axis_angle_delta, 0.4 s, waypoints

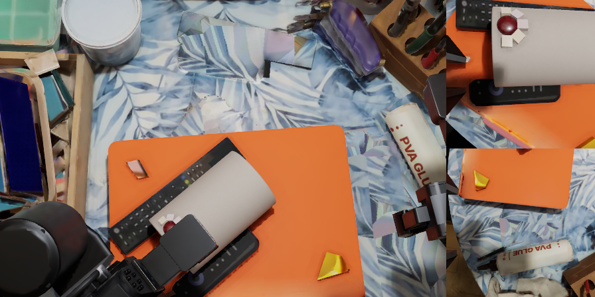R 240 -250 228, 0 0 -100, 13 -99 0, 62. L 184 86 114, 14 -19 -97, -81 -59 0, 29. Camera 140 1 998, 25 -1 -97, -5 -100 0

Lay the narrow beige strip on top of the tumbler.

right position: 0.0 0.0 0.0; gripper: 6.2
left position: 1.2 1.7 -0.1; rotation: 0.83 0.55 -0.10 9.0; gripper: 2.4
